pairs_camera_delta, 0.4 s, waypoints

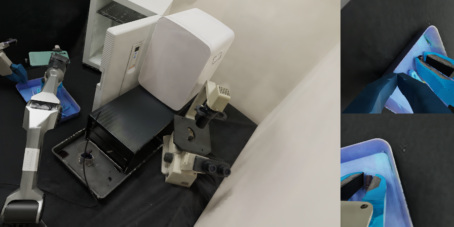R -592 -116 1132, -56 23 80, 81 -6 59, 20. L -675 -151 1071, 26 57 78, 96 -22 -16, 0. Camera 900, 35 -66 -67

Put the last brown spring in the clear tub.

R: position x=+0 y=+0 z=+3 rotation rx=-0.1 ry=+0.0 rz=+0.7 grip=-20 | L: position x=-3 y=+1 z=+1 rotation rx=+0.2 ry=-0.7 rz=+0.7
